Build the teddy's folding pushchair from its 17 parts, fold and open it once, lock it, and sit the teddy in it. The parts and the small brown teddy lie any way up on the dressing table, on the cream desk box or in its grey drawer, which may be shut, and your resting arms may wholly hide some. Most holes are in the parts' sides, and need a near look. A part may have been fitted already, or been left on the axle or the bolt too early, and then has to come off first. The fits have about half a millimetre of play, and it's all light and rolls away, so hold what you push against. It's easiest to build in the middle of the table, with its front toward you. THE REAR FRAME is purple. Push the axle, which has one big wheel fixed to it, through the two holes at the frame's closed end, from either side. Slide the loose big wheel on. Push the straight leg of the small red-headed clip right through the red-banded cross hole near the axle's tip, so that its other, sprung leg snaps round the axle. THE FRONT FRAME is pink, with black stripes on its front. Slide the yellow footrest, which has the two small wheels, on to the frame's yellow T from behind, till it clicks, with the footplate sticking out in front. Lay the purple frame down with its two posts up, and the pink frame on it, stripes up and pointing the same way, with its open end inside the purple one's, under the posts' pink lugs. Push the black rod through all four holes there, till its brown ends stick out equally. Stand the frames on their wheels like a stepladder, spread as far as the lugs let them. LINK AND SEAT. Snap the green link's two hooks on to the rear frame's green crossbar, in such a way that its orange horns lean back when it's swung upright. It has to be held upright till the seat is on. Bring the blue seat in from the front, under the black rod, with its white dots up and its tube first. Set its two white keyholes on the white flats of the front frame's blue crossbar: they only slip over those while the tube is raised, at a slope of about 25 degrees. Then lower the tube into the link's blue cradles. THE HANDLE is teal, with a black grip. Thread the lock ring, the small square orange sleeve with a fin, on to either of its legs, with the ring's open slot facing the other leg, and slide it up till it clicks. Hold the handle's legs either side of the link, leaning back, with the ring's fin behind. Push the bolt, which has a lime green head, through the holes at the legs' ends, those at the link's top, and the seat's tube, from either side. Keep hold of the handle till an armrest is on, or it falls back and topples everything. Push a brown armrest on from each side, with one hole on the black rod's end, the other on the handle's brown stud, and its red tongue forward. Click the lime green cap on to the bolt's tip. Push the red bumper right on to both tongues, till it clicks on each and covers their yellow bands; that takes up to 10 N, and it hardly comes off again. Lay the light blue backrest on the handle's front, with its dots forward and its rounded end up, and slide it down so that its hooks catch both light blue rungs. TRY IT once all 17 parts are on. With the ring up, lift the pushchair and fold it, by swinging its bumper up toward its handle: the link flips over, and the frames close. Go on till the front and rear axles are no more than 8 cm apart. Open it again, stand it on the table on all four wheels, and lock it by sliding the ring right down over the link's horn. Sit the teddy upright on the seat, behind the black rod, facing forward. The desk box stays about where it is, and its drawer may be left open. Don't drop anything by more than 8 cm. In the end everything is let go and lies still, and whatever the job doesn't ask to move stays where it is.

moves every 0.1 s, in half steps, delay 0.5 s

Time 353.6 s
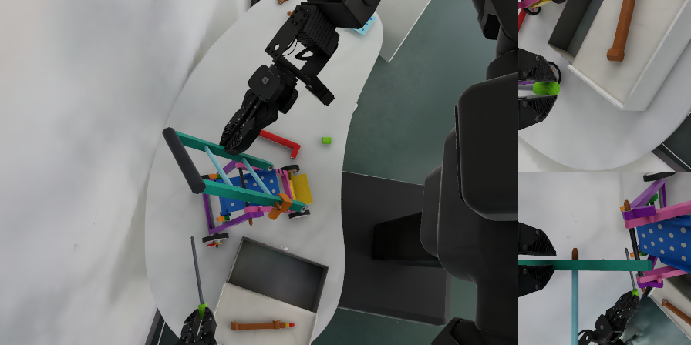C576 R487651297438545435546454424012e585620399 L474702220503587550403515480018e519575190

R470502499516512509490 L537496514503500490490
R456508502526520512490 L539496530504500488490e503496497
R456514495526520512490 L526496524505500492490e504500494
R457520495526520512490 L506496511
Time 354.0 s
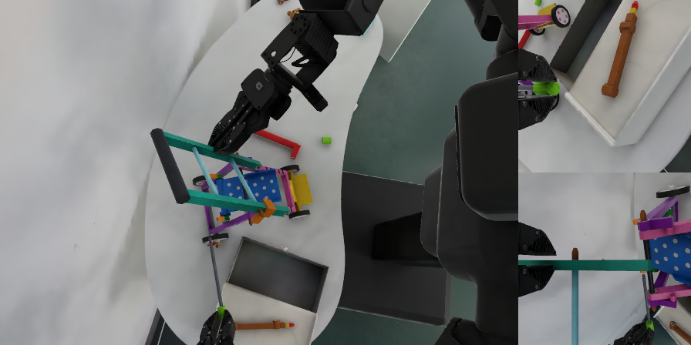C576 R482650297432548445542464417012e580621397 L486700219510585552405524480018e521572188

R459534498523518510490e449536461 L499496503
R464542496519514510490e461538464
R478534500510510505490
R489532498
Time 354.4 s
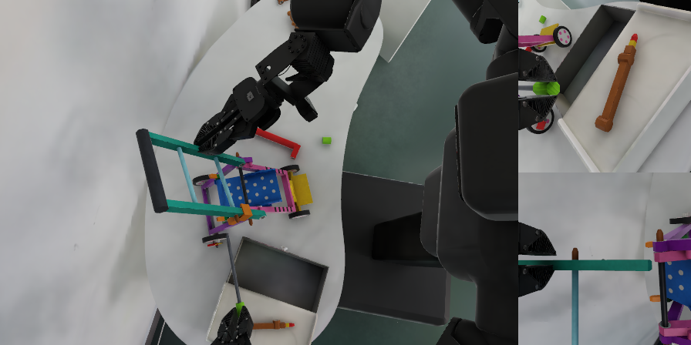C576 R474652298423551461533479408012e572623393 L494700222517582554407532480018e522571187

R486532503498500501490
R489536506
R496522506
R496516506497502499490
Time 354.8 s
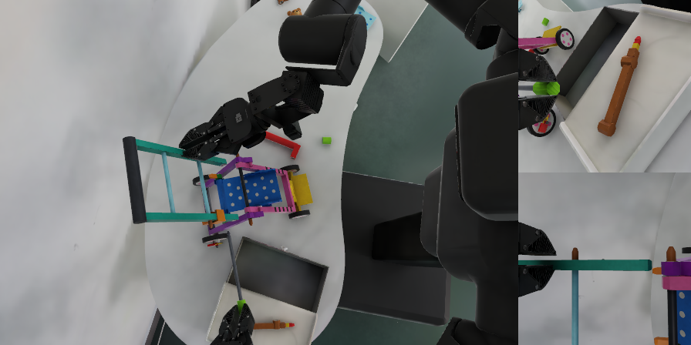C576 R466659298416550479522496402012e563629387 L494700222517582555407532480018e523572187

R493516505
R494518507
R496516506498500501490
R495514504
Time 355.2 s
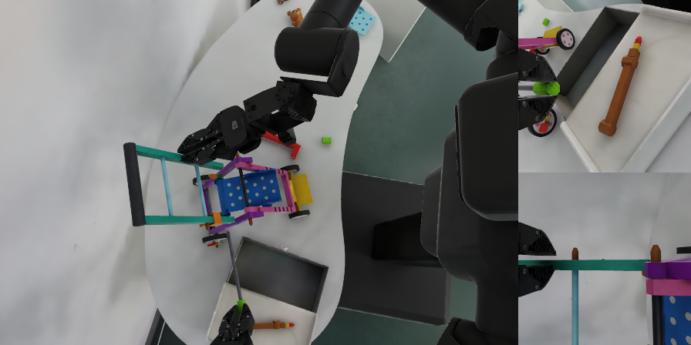C576 R465664298416549479522495403012e562632386 L494699222517582555407532480018e523571187

R497516508497500499490
R496514506
R496508506
R498502505
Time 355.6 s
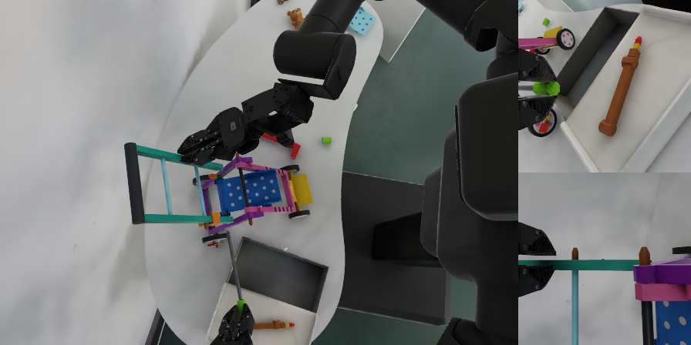C576 R464667299416549478522493403012e563633386 L494699222517582555407532480018e523571187

hold
hold
hold
hold
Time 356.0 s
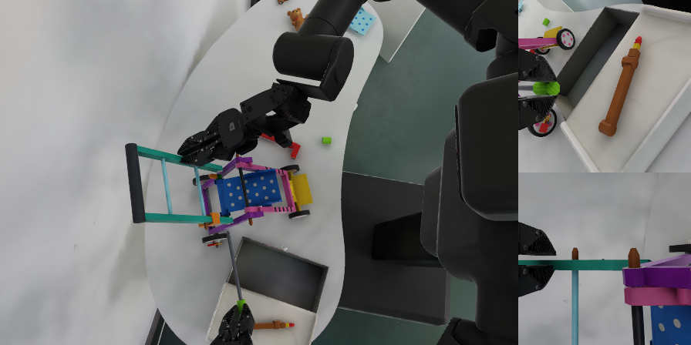C576 R463670299416549477522492403012e564634386 L494699222517582555407532480018e523571187

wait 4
R497504499
R497508497
R497512497
R500514494
R499510496
R501506497
R503504490502500499490
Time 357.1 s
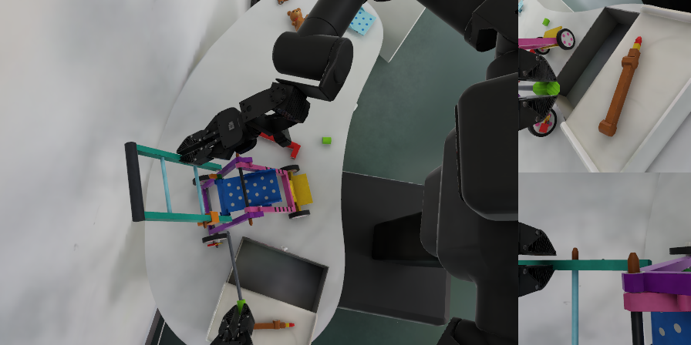C576 R462670300416549477522492403012e564634386 L494699222517582555407532480018e523571187

R503504484504502500490
R503504486
R503504486509500501490
R502506489513502501490
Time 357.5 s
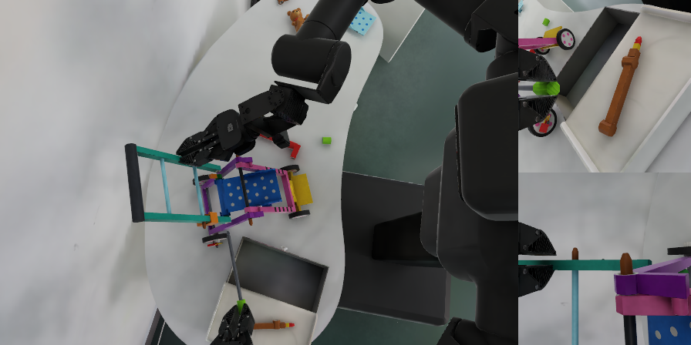C576 R462672300416549477522492403012e564635385 L494699222517582555407532480018e523571187

R502512489509500501490
R500516496
R498514501
R499510498
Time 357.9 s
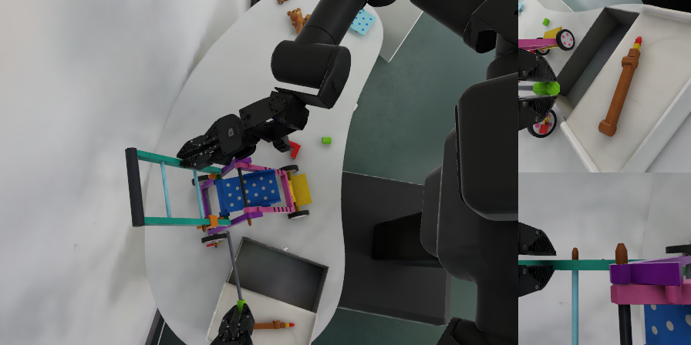C576 R462673298415549480520495402012e562636384 L494699222517582555407532480018e523571187

R499506498
R501504497
R502504499
hold
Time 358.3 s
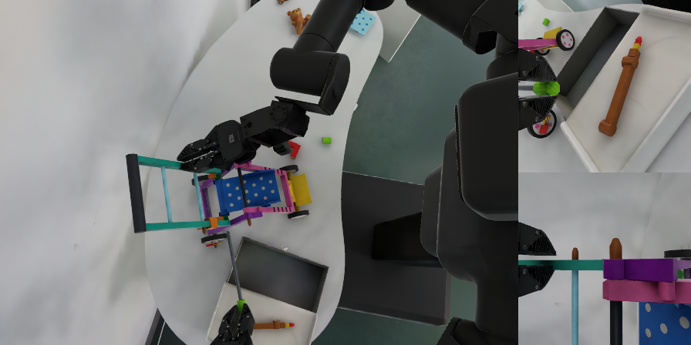C576 R462674297415549483520500402012e560636382 L494699222517582555407532480018e523571187

hold
hold
hold
hold
L498498505499502498490
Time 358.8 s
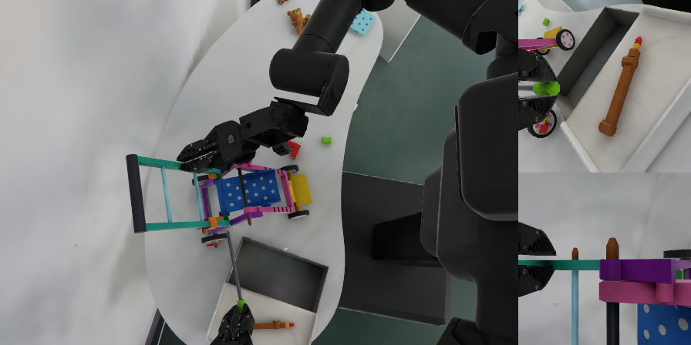C576 R462675297415549483520500402012e560637382 L494699222517582555407532480018e523571187

L496496512
L493498509
hold
L500504504
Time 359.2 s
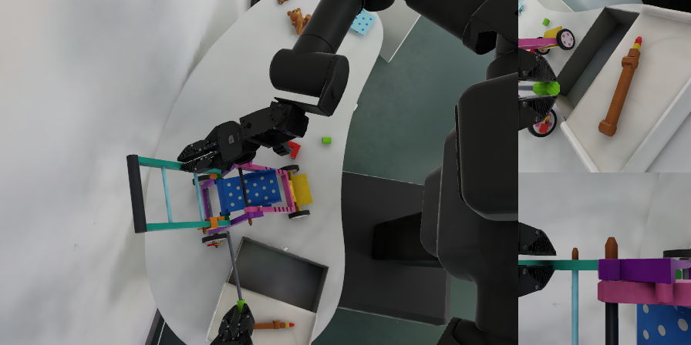C576 R462675297415550483520500402012e560637382 L494699222517582555407532480018e523571187

L498502511
L497502514
L499502515
L497502516
